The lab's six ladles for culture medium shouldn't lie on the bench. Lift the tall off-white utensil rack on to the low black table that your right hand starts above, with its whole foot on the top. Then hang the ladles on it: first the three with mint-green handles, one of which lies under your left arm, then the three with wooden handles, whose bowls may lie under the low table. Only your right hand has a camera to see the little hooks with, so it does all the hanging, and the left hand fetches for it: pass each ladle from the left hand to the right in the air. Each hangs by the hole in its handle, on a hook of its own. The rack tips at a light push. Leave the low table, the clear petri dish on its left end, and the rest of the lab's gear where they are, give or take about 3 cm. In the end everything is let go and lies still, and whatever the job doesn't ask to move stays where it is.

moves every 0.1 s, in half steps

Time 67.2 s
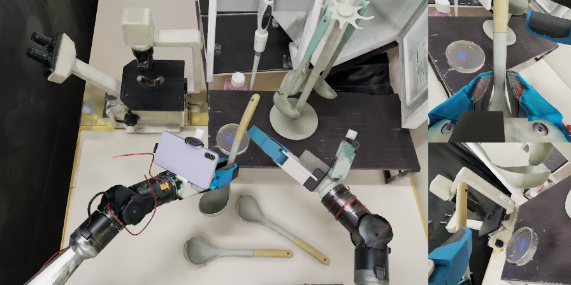C564 R528678344443519580559577524041 L518701333567554551574461444018

R503502497 L501474502
L501476502
L498474504
L498478504
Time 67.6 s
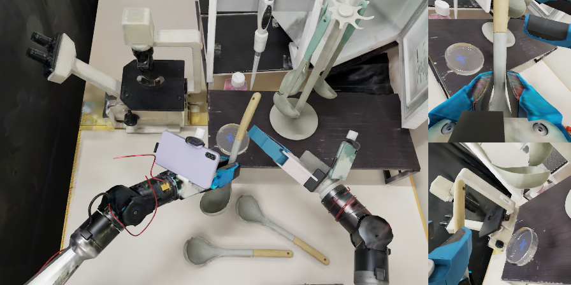C564 R528678344444519580559577523041 L518699333567553552574461444018

L498486501
L497494500
L497496497
L497496497
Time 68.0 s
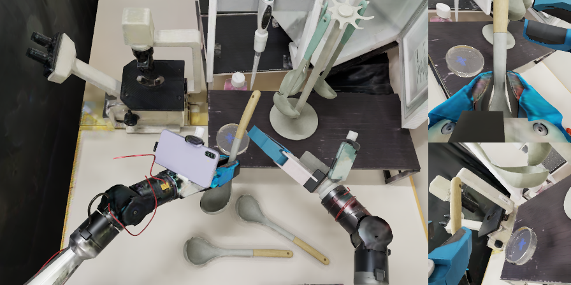C564 R528678343444519581559577523041 L518698334567552553574462444018

L497496497
hold
hold
hold
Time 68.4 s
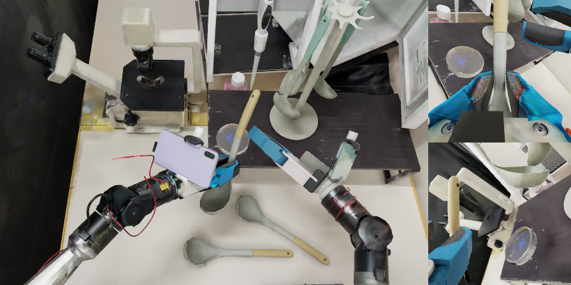C564 R528678343444519580559577523041 L518697334567552553574462444018

hold
R487492522498508488500
R477490541496518477500
R484480540499518480500
R495486549502516490500
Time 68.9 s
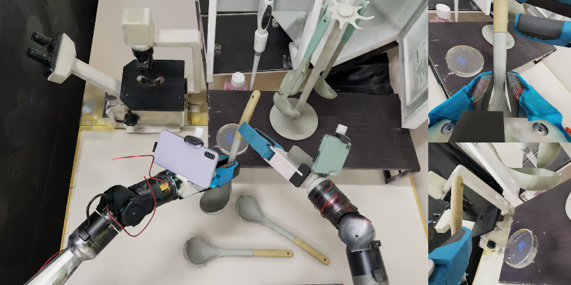C564 R523677346450526583568571519041 L518698333567552553574462444018

R493502553502508496500
R488506547
R488506539
R494500526
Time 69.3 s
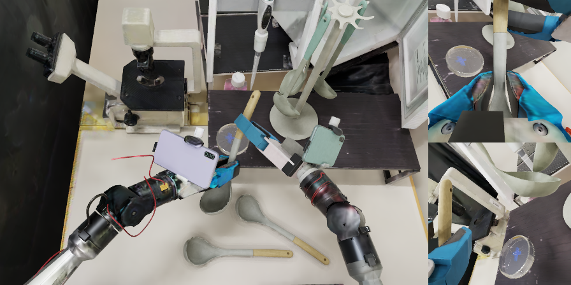C564 R522680352452527583569570517041 L518698333567552553574462444018

R499490517
R500488513503502500460
R501490510503502500460
R501492510501502502475
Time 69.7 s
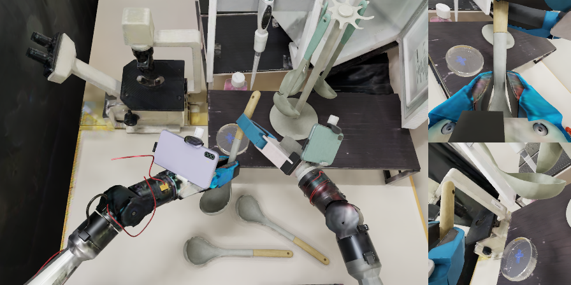C564 R521679353452527584569570517017 L518698333567552553574462444018

R503496510503502500484
R503494510503502500484 L501500502499500498523
R505494509503502500484 L501502502499500498523
R505494506 L489494491500500500517
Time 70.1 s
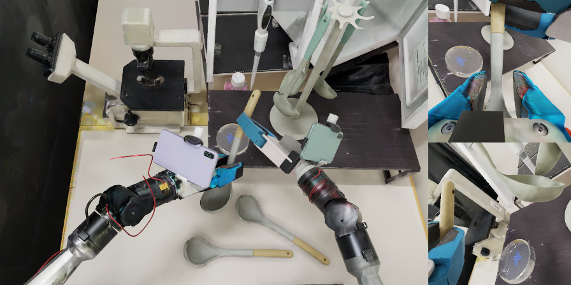C564 R521679354453527584570569518017 L518697333568551553573461444039

R501490502 L479490481
R499492498 L460482468
R499492498 L447484459495502504500
R513486497505502496490 L448504457485496504500
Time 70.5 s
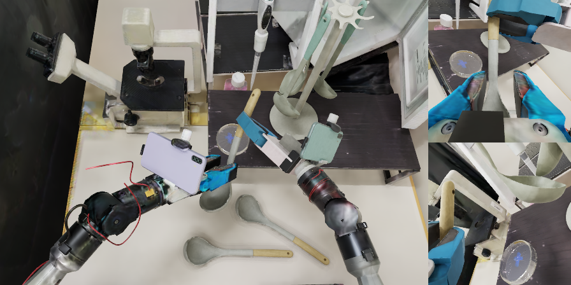C564 R521679354452526584569570518017 L514690330569549554572461443039

R526480496509504492490 L459522461479492502500
R542472493514508486490 L473538465469486500500
R551466489519510479490 L481546471465484499500
R558460488523512475490 L487554472459480498500
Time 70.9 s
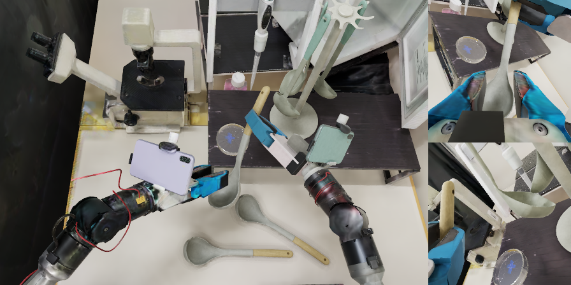C564 R527675354458523588575563519017 L508692324566555552575451456039

R565456490525514474490 L494558471459478498500
R570452493525516474490 L499560472456476498500
R573452493524518472490 L499564474455474499500
R574452495524518469490 L501570476455472499500
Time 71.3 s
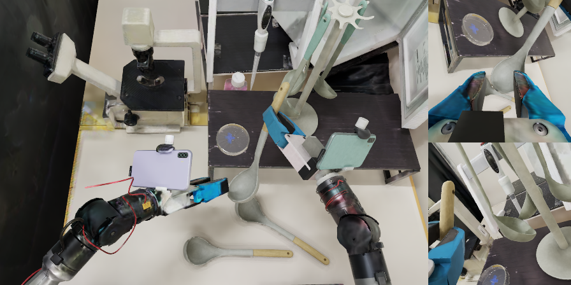C564 R537669353467518593584550520017 L508697320562563548577441478039

R577448498525520471490 L503574476453472500500
R578446502525522471490 L505574475454470502500
R578442505525522468490 L504574473454470502500
R579442509524522466490 L505572472456468501500
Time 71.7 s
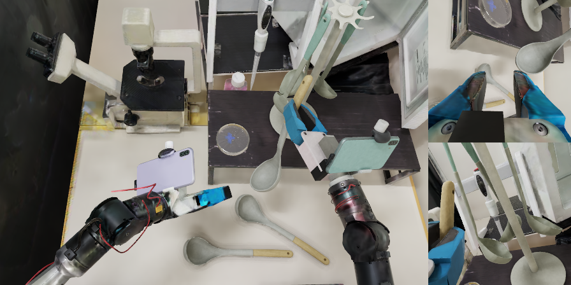C564 R549663355479511597592536515017 L510705316556571542577437504039

R579440509524524466490 L504572473457468502500
R579440509524524466490 L505572472457466502500
R580440511523524465490 L505574472457466505500
R578440512521524466490 L504574471457466505500
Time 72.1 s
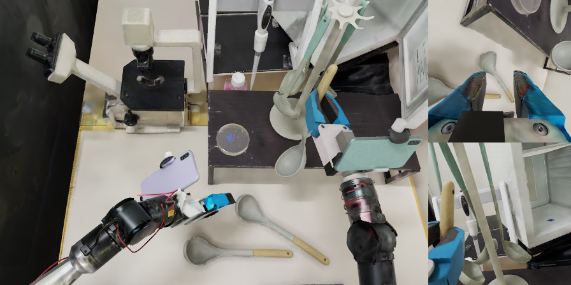C564 R560655357492503600598520507017 L512714311551579535573439532039

R578440515521524466490 L504572471460464505500
R578444518520526465490 L504570471460464505500
R576446519519526463490 L505570469461462507500
R574446519519524463490 L503570469461462507500
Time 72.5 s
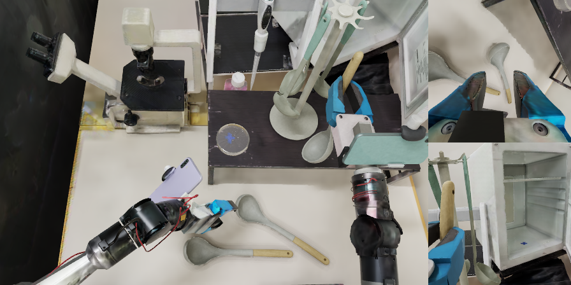C564 R572647360504493600600505496017 L515722306545585528563448557039

R571442519519524463490 L504570468462462508500
R567440520519524463490 L503568466464462507500
R563438522517522462490 L503568466464462507500
R556438523517520462490 L503568466465460509500
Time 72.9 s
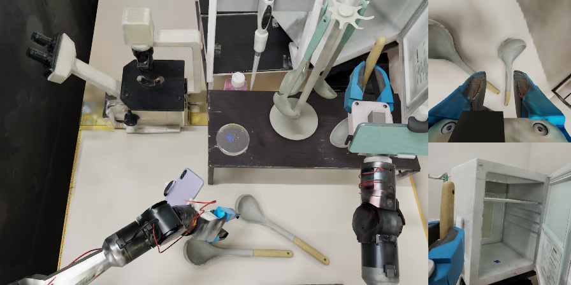C564 R583640365514484598598489484017 L517729302540589521549460577039

R552440524517520462490 L501572465464460510500
R542442525517516465490 L500572463463460513500
R535444526516516466490 L500568463465460511500
R522450523514514470490 L502564462465460511500
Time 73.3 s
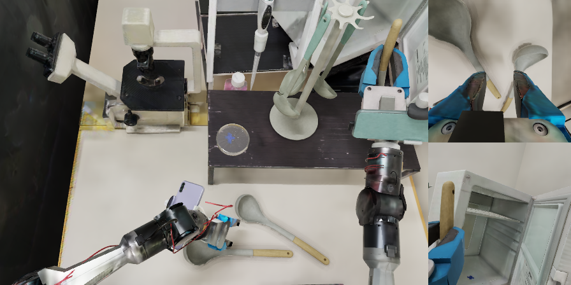C564 R590633370519475595594475475017 L519737297533593513531476592039

R512456521512512471490 L502558462468462509500
R508466512510508478490 L500546469475472508500
R492478506507506486490 L498542473478476508500
R480486504504504489490 L495540473479480510500
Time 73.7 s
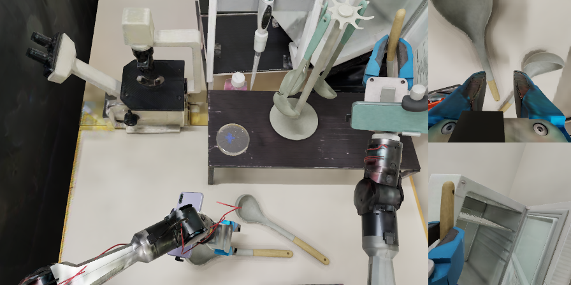C564 R591631373520470593590469471017 L521742294531595508516487598039

R477490504504504489490 L494538474481482508500
R483492501504504492490 L495536475482484507500
R487492500504504492490 L495534478484484509500
R492494499502502493490 L493536477484484509500
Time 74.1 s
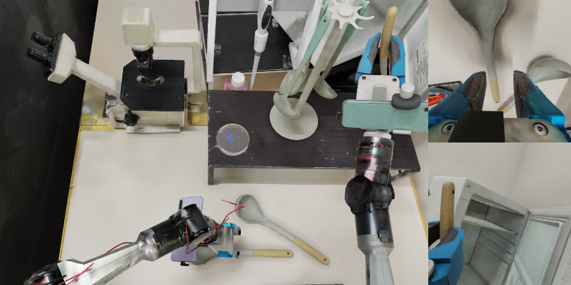C564 R588630374520469593590469470017 L522745292530595504507494600039

R493498501502502493490 L493534477484484509500
R493498501502502493490 L492530478487488509500
R494498500501502492490 L489528481489492509500
R496498498501502492490 L487524485494496508500
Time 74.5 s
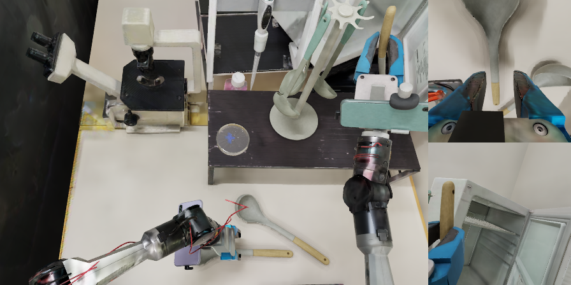C564 R587630374520469593590469470017 L523747290529596502501498600039

R497500500501502492490 L487520488494498508500
R497500500501502492490 L487520488495500507500
R497500500499502493490 L487520490495500507500
R497498500499502493490 L487520490495500507500
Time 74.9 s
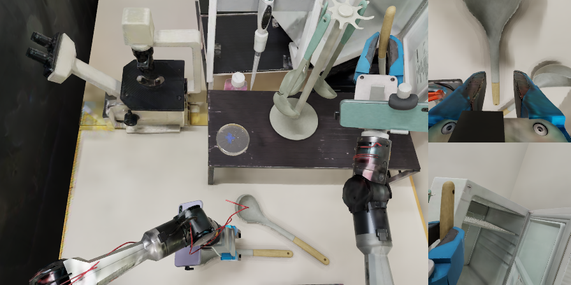C564 R587630374520468593590468470017 L523747290529596501501498600039

R497498500500502494490 L488518489495500507500
L489514491497500505500
L492510494
L495506497
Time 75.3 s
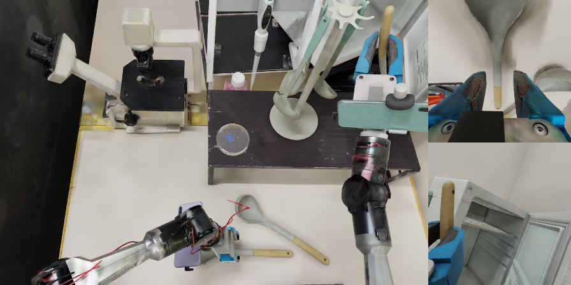C564 R587629374520468592589466469017 L522748289527596500501500600039

L496504498
hold
hold
hold
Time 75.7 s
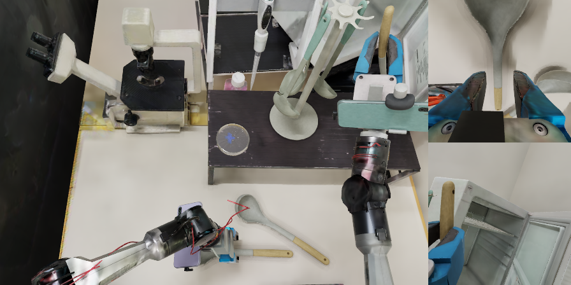C564 R587630374520468593589466469017 L521749289526596500501500600039

hold
hold
R493506498 L507520499
R487512500 L513538500
R486512499 L517542501
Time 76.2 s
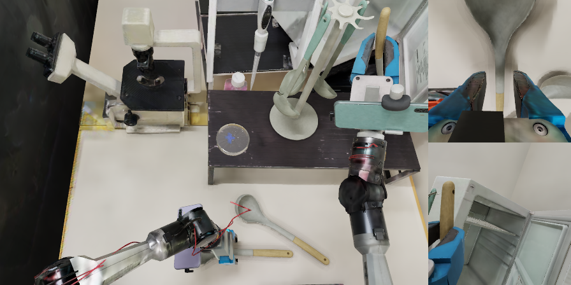C564 R585631375520468593589467469017 L521753288524597498501501600039

R492506499 L521536506
R496500498 L522526507
R497496497 L522520507
R497498500 L519516507
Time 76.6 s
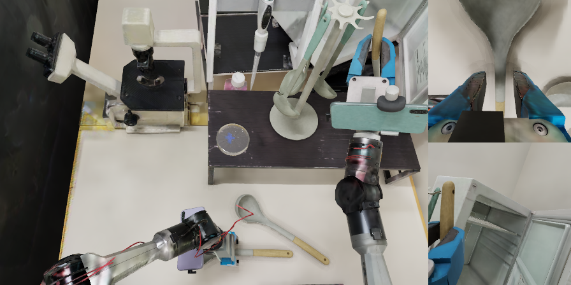C564 R584632375520468593589467469017 L522758288524597499501501600039

L516510507
R496500501 L516508507
R493502501 L516510507
R493502501 L515508505
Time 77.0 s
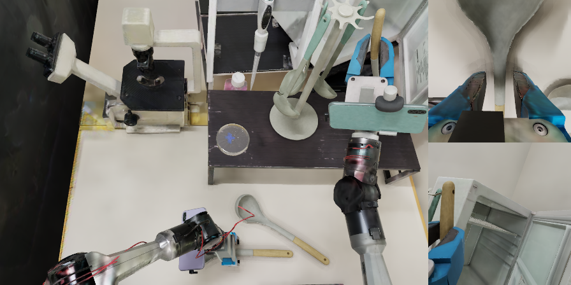C564 R583632375520468592589467469017 L523761288524597499501501600039

R493504504 L514504507
R491504505 L512500505
R493504504 L512496505502500496460
R497504503 L512496505502500496460
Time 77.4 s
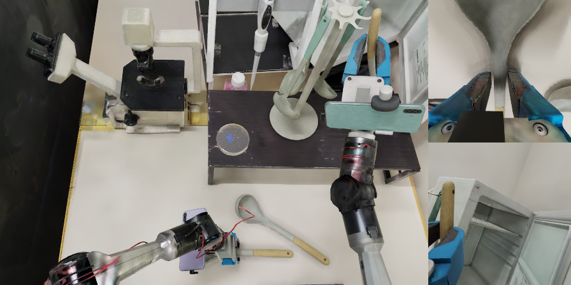C564 R582632375520468592589467469017 L523762288524597499501501600021

L512496505502500496476
L511496507502500496483
L510496505502500496483
L510496505500500497483
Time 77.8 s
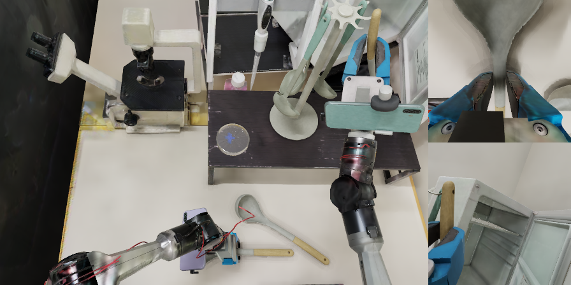C564 R582632375520468592589467469017 L524762288525597499501501600018

L505498503
L504498502
L504496502
L504498502
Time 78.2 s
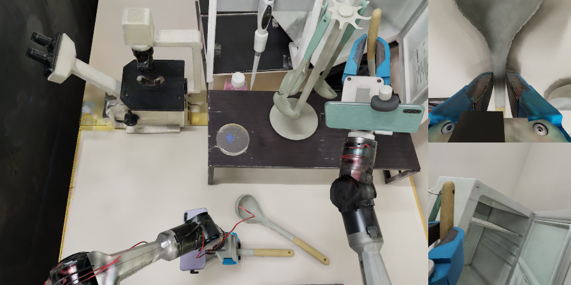C564 R582632375520468592589467469017 L524762288525597499501501600018

L504498502
L504498502
L504498502
hold
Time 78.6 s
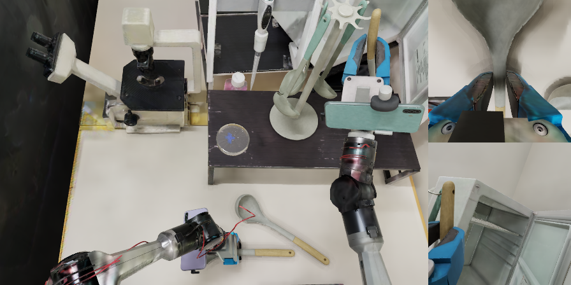C564 R582632375520468592589467469017 L524762288526597499501501600018

hold
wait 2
R494506502 L498488501
R490510506498498501490 L498478501
R485514507502500509490 L497456500
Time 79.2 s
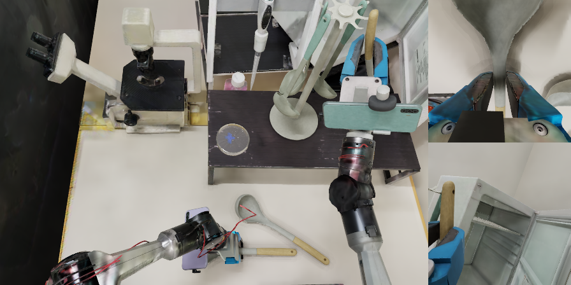C564 R581633376519468593589467470017 L526760288527596499501501600017

R480512507506500516490 L492438496
R481512506507502520490 L493430501503496500490
R487510506508502522490 L494430508503490497490
R497506503504502515490 L498438520506484495490
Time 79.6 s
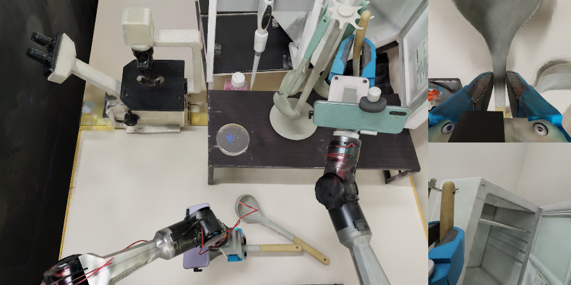C564 R577635377522467592592476469017 L527750289529596500498500600017

R500504500502502509490 L501444526509482495490
R500506500500500506514 L503448529510480494490
R501506502498500504514 L506450532510478494490
R497512484500500503511 L507450533509476492490
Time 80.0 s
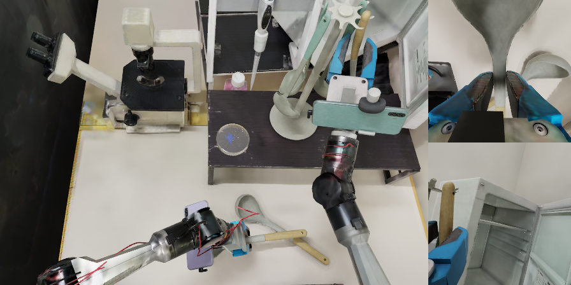C564 R577635377523466591592478469029 L530743294532594508487496599017

R491520465 L510450536511476491490
R485528442 L508450538511476491490
R485530426 L510450539512476490490
R491534431495496507512 L512448542511474488490
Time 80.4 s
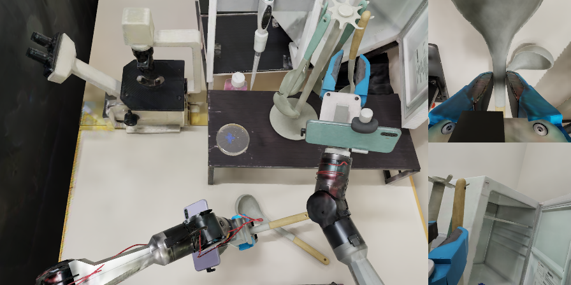C564 R573639368522466592593479470032 L533737300535592517473493596017

R499540446492490512512 L515446542512474487490
R497548463489482518506 L518444543514474486490
R492558475484478521500 L519444544514476486490
R489566483479474525500 L520442546514476483490
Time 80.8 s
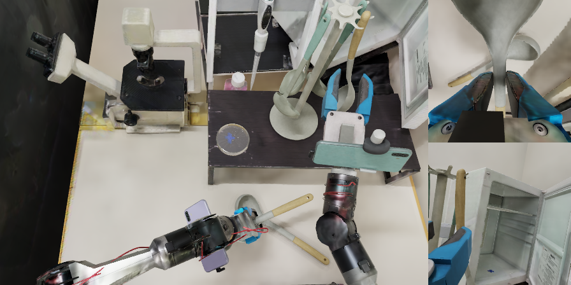C564 R574645361518473594596486477041 L535732305537589526460490591017

R487566488478472527500 L520442548514476483490
R486566486475474529500 L520442548514476483490
R480566486475474529500 L522442547514476483490
R477564483472478529500 L520446546514476483490
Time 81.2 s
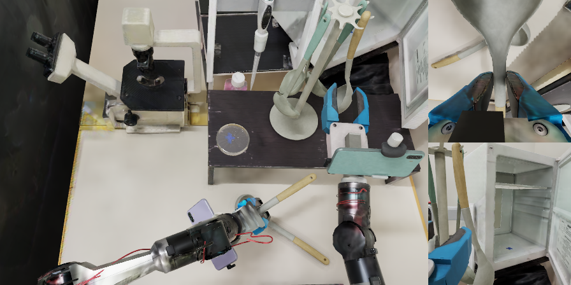C564 R573655359510487599599499490041 L539725312540584536447489584017

R477562483470480533500 L520448546513476484490
R478560480469482532500 L519450547513476484490
R475552477469484534500 L518450545513476484490
R471548472466488537500 L516452544513478484490
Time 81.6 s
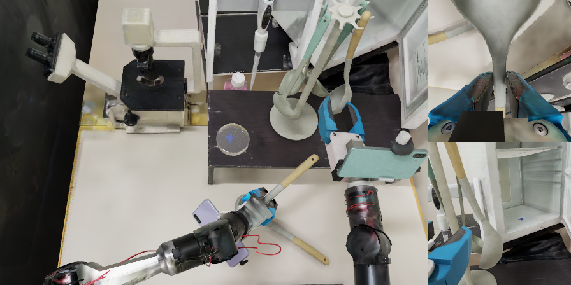C564 R572665356503506600599514496041 L542719318541579546436490576017

R470548471464490538500 L516450544513478484490
R474550467462494535500 L515450542513480484490
R477554464460498534500 L514452541513480484490
R473554462460500534500 L510456536512482487490
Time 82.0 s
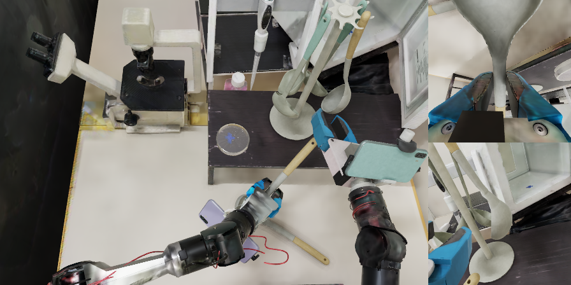C564 R568671351497525597595531495041 L545714324541574554427492568017

R476558463459502535500 L509458532512484487490
R478558458459504532500 L505466522511490491490
R471556454459504532500 L500474516508496494490
R471558454458506533500 L501478510506498498490
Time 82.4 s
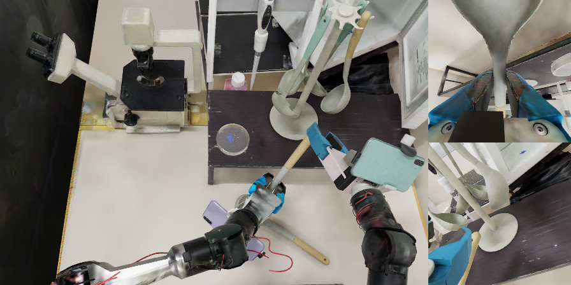C564 R565678344495543590589543485041 L546712326541571557423493564017

R474556454459506529500 L501480510506500498490
R480542464471504522500 L498480510506500498490
R480534467476504518500 L498484510
R481530471477504517500 L498484507
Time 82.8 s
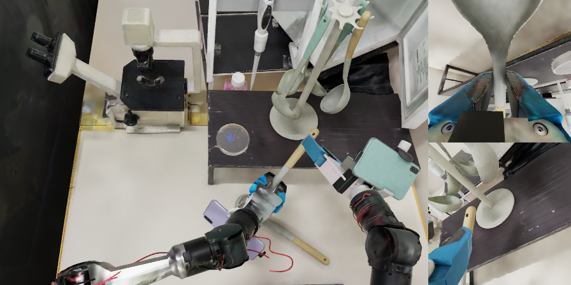C564 R563683339492554584584549476041 L546712326541570558423493564017

R482528473477506517500 L497486505
R485526476480504514500 L498490504
R486524478482504513500 L498492501
R488522479485504510500
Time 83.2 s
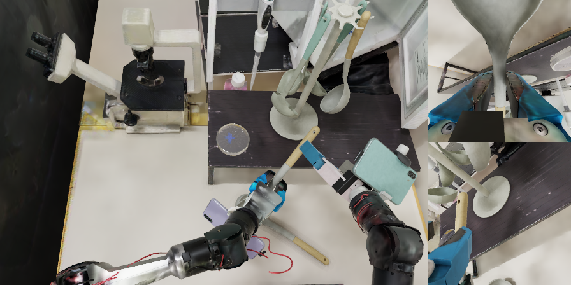C564 R561686336491561579579552469041 L546710327542569559423492564017

R486522480485504510500
R486522480485504510500
R489518481487502509500
R491514487488502508500
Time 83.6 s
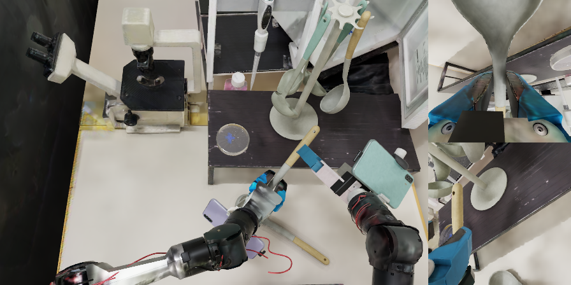C564 R560687333490564576577553465041 L546710327542569559423492564017

R492512491491500505500
R492510494494500505500
R495510494494500505500
R495510494495500504500
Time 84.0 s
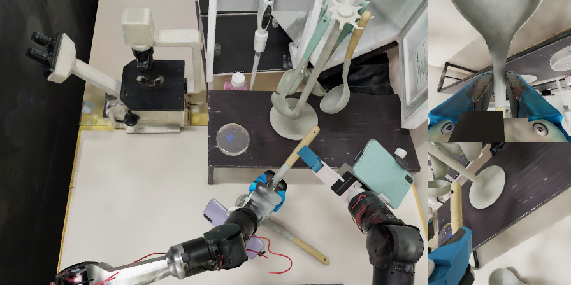C564 R560688333490565575577553464041 L546710327542569559423492564017

R493508495
R492504496
R493504498
R496502498
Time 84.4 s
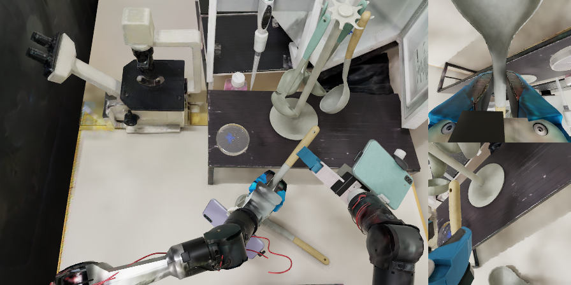C564 R559688333490566575576553464041 L546710327542569559423492564017

hold
hold
hold
hold
R496514520497500497500
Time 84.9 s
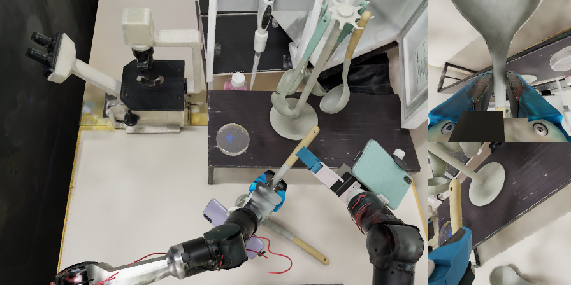C564 R559688333489566574576554464041 L546710327542569559423492564017

R490528540495500497500
R493534551
R503534553
R505524543505502496500
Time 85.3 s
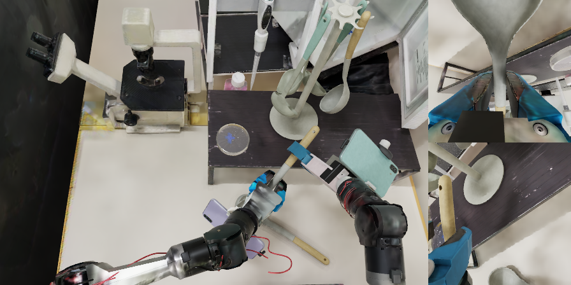C564 R556696339488570571576552461041 L546710327542569559423492564017

R504518533505500496500
R505504522505500496500
R507498515505500496500
R506494510505500496460
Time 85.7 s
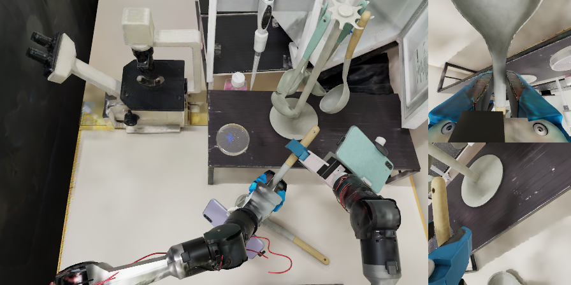C564 R556698342488570571576552461033 L546710327542569559423492564017

R506494508505500496460
R506494508505500496474
R508496506505500496481
R508494506505500496481 L500502500500498500523
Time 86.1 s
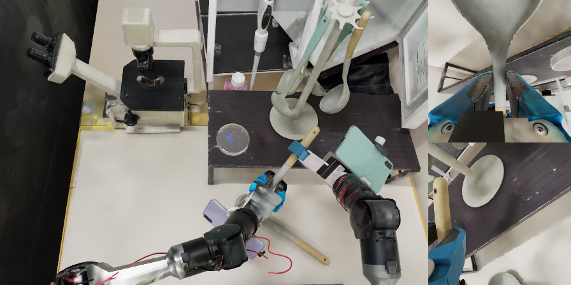C564 R556698342488569571576552462020 L546710327542569559423492564020

R508494506505500496481 L500502500500498500523
R504494505 L492490491500498500518
R500492503 L486482480
R498492501 L475468464
